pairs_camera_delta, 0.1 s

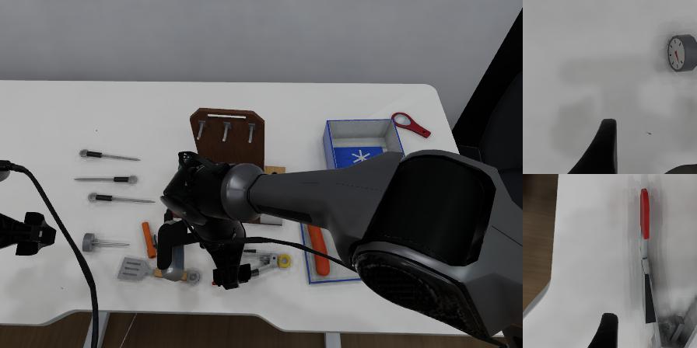R -41 136 589, 17 54 82, -13 -81 56, 72. L -352 88 514, 2 24 97, 100 3 -3, 79. Camera 634, 0 -56 -83

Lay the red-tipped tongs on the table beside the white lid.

R: position x=+3 y=-2 z=+4 rotation rx=+0.6 ry=+0.4 rz=-0.1 | L: position x=+0 y=+0 z=+0 grip=+1
